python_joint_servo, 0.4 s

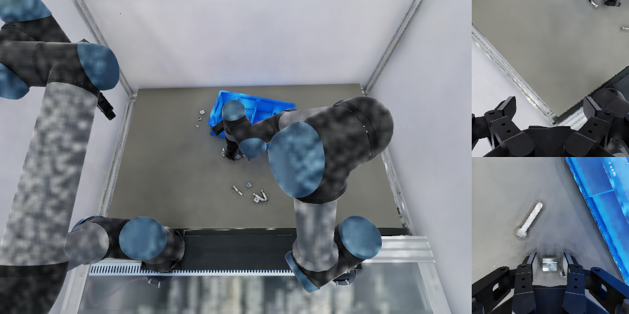R joints -153 -69 120 -141 -90 -18, 383 45 23, 0 0 -100, 71 -71 0, 35. L joints -185 -115 101 -76 -91 35, 314 409 415, 1 -2 -100, -64 -77 1, 85. Camera -150 12 967, 48 3 -88, 0 -100 -4
right.servo_j([-2.663, -1.198, 2.092, -2.462, -1.571, -0.309])
right.gripper.move(0.035)
left.servo_j([-3.227, -2.003, 1.759, -1.332, -1.586, 0.612])
left.gripper.move(0.085)

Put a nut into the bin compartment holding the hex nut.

right.servo_j([-2.663, -1.208, 2.092, -2.451, -1.571, -0.309])
right.gripper.move(0.000)
